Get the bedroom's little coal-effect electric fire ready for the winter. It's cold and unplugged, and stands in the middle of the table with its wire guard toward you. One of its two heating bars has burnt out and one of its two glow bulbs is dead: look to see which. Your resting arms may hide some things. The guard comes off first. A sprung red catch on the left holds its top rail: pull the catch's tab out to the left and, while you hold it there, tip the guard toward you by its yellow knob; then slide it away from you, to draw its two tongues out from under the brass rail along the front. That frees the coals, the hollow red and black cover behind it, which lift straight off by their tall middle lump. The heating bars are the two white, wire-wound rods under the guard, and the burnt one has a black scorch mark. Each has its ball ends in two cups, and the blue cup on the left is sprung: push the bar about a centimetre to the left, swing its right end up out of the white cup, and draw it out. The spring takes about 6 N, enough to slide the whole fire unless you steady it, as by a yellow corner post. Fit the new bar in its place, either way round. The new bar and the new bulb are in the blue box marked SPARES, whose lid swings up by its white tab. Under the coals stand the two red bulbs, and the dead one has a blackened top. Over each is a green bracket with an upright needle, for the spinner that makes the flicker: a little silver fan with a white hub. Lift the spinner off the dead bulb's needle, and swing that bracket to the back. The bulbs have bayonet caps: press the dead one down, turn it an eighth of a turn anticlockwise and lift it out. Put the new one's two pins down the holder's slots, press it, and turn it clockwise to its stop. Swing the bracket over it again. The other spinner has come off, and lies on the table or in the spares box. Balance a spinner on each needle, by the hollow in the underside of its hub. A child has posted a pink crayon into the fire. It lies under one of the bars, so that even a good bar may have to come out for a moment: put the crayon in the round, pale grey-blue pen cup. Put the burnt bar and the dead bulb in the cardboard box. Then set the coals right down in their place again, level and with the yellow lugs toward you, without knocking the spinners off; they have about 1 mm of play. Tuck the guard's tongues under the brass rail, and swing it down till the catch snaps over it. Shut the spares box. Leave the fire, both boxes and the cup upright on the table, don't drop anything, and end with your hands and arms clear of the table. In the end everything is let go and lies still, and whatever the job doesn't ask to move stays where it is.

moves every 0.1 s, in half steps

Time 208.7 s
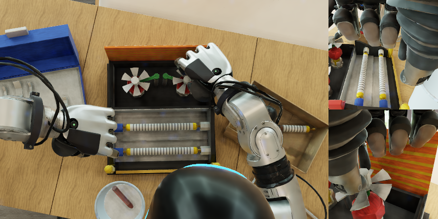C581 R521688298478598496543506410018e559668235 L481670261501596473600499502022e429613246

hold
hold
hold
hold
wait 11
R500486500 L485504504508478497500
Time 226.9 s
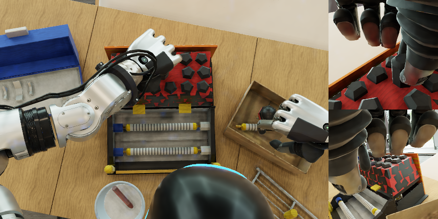C581 R553670269453587485567524430019e577657219 L509676298512599499567493574023e446634260

L498504499
hold
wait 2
L500504500
L500504500
L501506498
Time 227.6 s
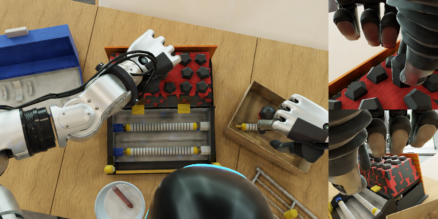C581 R553670269453587485567524430019e577657219 L509677298512599499567493574023e446634260

L501506498
L501504498
hold
L500506500
L500508500
L500510500
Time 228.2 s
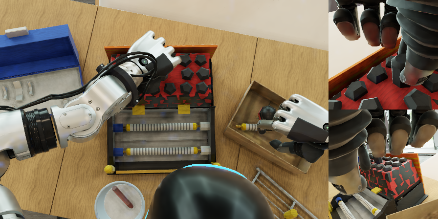C581 R553670269453587485567524430019e577657219 L509678298512599499567493574023e447635259

L501510498
L501512498
L501512498
L500508500
L498506499
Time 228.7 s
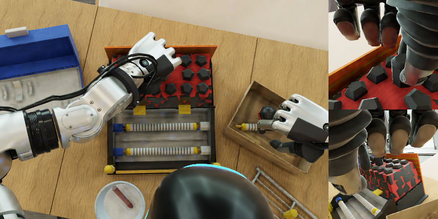C581 R553670269453587485567524430019e577657218 L509679298512599500567492574023e447635259

L498504499
L498504499
L498504499
L498504499
L498504499
L498504499
L498504499
L498504499
L498504499
L498504499
L498504499
R510516480488514507500 L498506499500500500517
R522532459478530514500 L498504499500500500517
R532538449472542516507 L498504499500500500513
R535526455479548516507 L498504495
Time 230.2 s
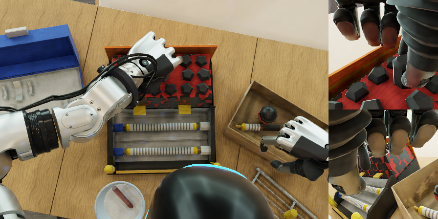C581 R557678260444580479553515416023e578658207 L509680299512599501567491574031e447635259

R538524454481548511507 L498484495
R538526449481548506505 L498464495
R540530441480546495505 L480436481490490493496
R542534436478544485500 L466416466484482483500
R543538425477542473500 L444414442476474475493
